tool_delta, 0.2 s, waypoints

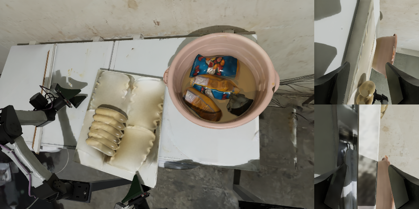R -317 913 -48, -45 0 89, -1 -100 -1, 72. L -634 871 368, 68 25 69, 18 -97 18, 62. Camera 928, -23 93 30, 97 24 0

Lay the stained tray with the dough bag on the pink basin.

R505497507501505499499 L500500500501500501499
